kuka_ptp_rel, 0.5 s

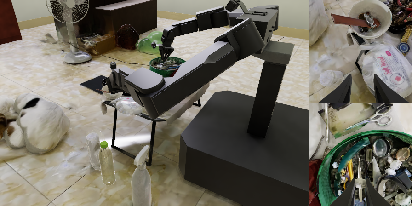R joints -78 38 95 -61 -79 29 60, 559 -241 106, 11 17 -98, 82 -57 0, 14. L joints 53 -57 -66 89 70 -6 -42, 517 290 127, 53 -36 -77, -56 -83 0, 32. Camera -177 1059 675, 45 -73 -52, -85 -53 0

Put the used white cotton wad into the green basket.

R: PTP_REL {A1 4.06, A2 -2.70, A3 -1.06, A4 9.63, A5 5.59, A6 7.49, A7 -5.77}
R: GRIP(14.9)
L: GRIP(33.3)
